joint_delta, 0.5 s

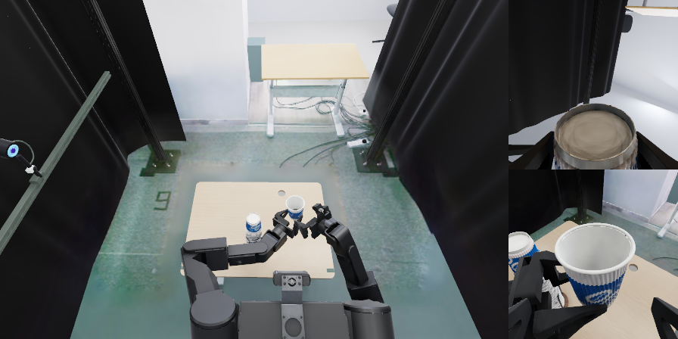R joints -19 20 14 -125 -39 5 70, 418 -105 446, 70 57 -42, 63 -78 0, 99. L joints 49 -22 -86 106 -119 -43 -9, 460 -71 384, 77 -64 1, 63 77 -11, 62. Camera -110 75 1416, 62 3 -78, 1 -100 -2

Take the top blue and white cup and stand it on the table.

R494501505507503498500500 L537505437495486467494498
